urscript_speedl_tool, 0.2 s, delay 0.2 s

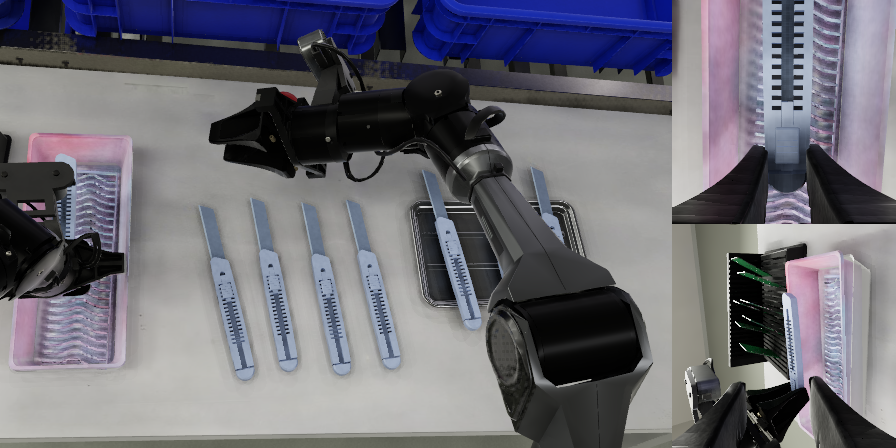R 11 670 425, -88 47 11, 47 88 3, 32. L -151 785 318, 0 95 31, 99 -4 11, 21. Camera 875, 16 88 45, 98 -18 0

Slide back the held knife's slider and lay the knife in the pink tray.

speedl(in_tool([-0.001, 0.002, 0.001, 0.00, 0.00, 0.00]), a=5) # right
rq_move(176) # right
speedl(in_tool([0.000, 0.000, 0.000, -0.02, 0.01, -0.01]), a=5) # left
rq_move(255) # left
